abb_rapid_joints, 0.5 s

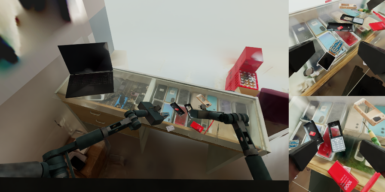R joints -94 78 89 -100 17 58 4, 583 -320 71, 61 11 -79, 0 -99 -13, 80. L joints -107 -102 147 -59 -8 27 0, 588 -91 67, 44 -65 -62, -83 -56 0, 80. Torso joints 364. Base. Camera 108 2 832, 63 2 -78, 1 -100 -1
T_ROB_R: MoveAbsJ [-94.0,78.3,88.7,-100.0,16.6,57.7,4.5], vmax, fine, tool0;
T_ROB_R: g_MoveTo 80.0;
T_ROB_L: MoveAbsJ [-107.2,-102.2,147.1,-58.7,-7.8,27.0,-0.3], vmax, fine, tool0;
T_ROB_L: g_MoveTo 79.8;
Set_torso [364.0];
Set_base [0.0,0.0,0.0];

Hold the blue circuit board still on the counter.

T_ROB_R: MoveAbsJ [-80.7,82.3,68.4,-94.8,9.2,80.7,29.7], vmax, fine, tool0;
Set_base [-0.2,0.0,0.0];
